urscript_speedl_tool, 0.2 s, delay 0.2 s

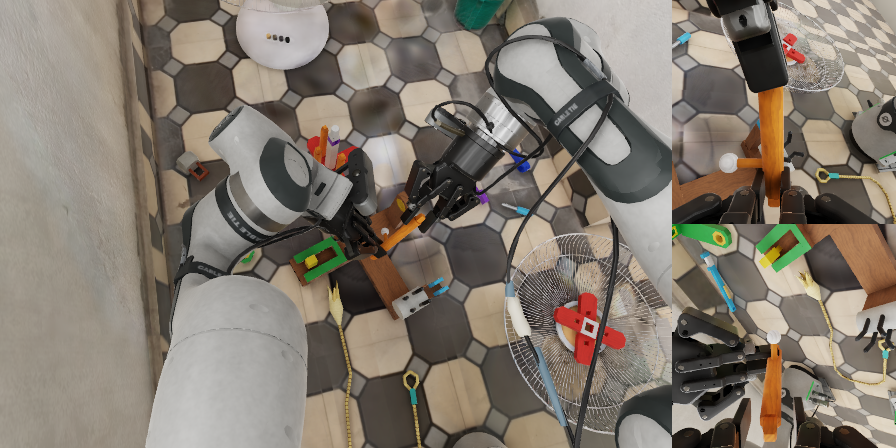R 190 667 215, -50 64 -59, 86 46 -23, 38. L 135 733 183, 69 65 -32, -1 -43 -90, 16. Camera 1003, 8 95 30, 100 -8 0

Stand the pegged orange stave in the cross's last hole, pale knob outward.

speedl(in_tool([0.000, 0.002, -0.002, 0.01, -0.01, 0.02]), a=5) # right
rq_move(255) # right
speedl(in_tool([0.000, 0.000, 0.000, 0.00, 0.00, 0.00]), a=5) # left
rq_move(255) # left
